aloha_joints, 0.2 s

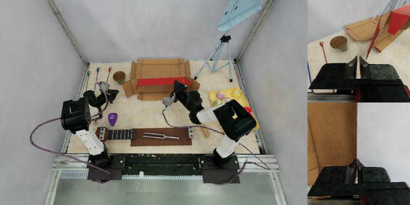R joints 30 97 33 63 -6 -91, 412 -86 186, 80 60 -3, 4 0 100, 3. L joints 14 106 33 62 52 7, 415 277 99, 78 -62 -12, -62 -79 2, 7. Camera -162 0 960, 50 4 -87, 1 -100 -4
[0.245, 1.842, 0.577, 1.080, 0.909, 0.124, 0.08, 0.531, 1.700, 0.582, 1.097, -0.113, -1.581, 0.03]

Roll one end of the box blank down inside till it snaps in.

[0.245, 1.842, 0.577, 1.080, 0.909, 0.124, 0.08, 0.533, 1.723, 0.568, 1.090, -0.095, -1.585, 0.00]
